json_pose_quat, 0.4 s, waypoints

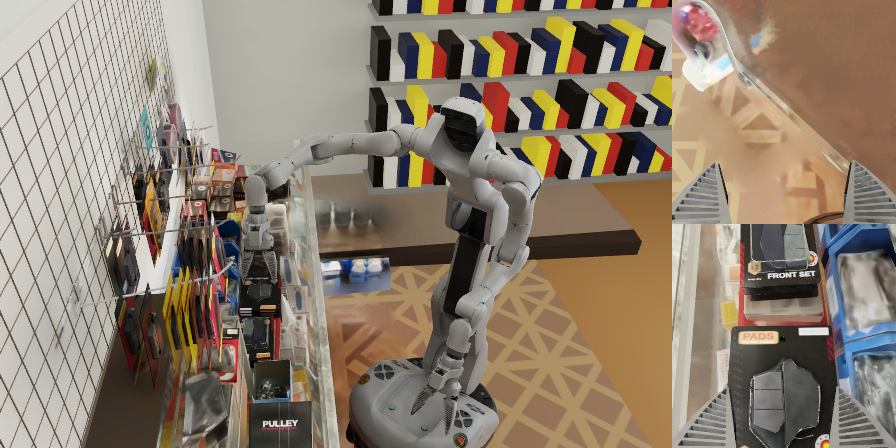R 536 -420 132, 28 24 -93, 65 -76 0, 95. L 437 241 -181, 49 3 -87, 3 -100 -2, 119. Base. Camera 1580 789 1446, -64 -53 -56, -64 77 0
{"right": {"position": [0.536, -0.420, 0.132], "rotation": [0.064, -0.921, -0.342, -0.175], "gripper": 0.095}, "left": {"position": [0.437, 0.241, -0.181], "rotation": [0.012, -0.967, -0.010, -0.253], "gripper": 0.119}, "base": [0.000, 0.000, 0.000]}

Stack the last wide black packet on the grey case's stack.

{"right": {"position": [0.553, -0.421, 0.217], "rotation": [0.066, -0.927, -0.277, -0.246], "gripper": 0.096}}
